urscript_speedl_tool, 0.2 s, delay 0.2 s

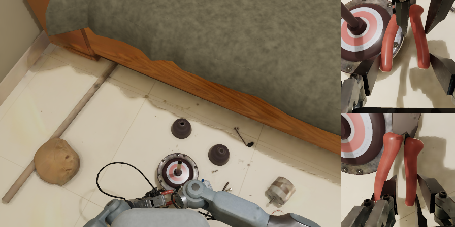R 50 1327 178, -19 98 7, 41 14 -90, 29. L 8 1328 181, 59 76 29, 30 13 -95, 63. Camera 1445, 2 91 40, 100 -2 0

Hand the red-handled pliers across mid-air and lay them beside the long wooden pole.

speedl(in_tool([0.017, 0.014, -0.101, -0.02, 0.00, 0.00]), a=5) # right
rq_move(179) # right
speedl(in_tool([0.000, 0.000, 0.000, 0.00, 0.00, 0.00]), a=5) # left
rq_move(200) # left
